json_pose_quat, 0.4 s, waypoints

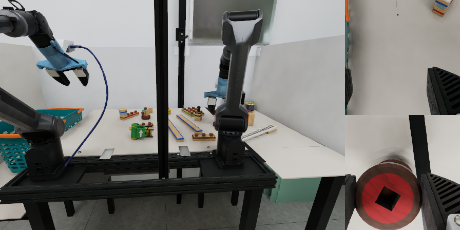R 289 -358 76, 29 -4 -96, -13 -99 0, 51. L 218 272 235, 66 -7 -75, -9 -100 1, 59. Camera -494 -54 318, 95 -8 -31, -9 -100 0
{"right": {"position": [0.289, -0.358, 0.076], "rotation": [0.008, 0.987, -0.065, 0.149], "gripper": 0.051}, "left": {"position": [0.218, 0.272, 0.235], "rotation": [0.022, 0.934, -0.042, 0.355], "gripper": 0.059}}

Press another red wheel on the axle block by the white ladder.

{"right": {"position": [0.279, -0.355, 0.058], "rotation": [0.003, 0.989, -0.066, 0.135], "gripper": 0.011}, "left": {"gripper": 0.060}}
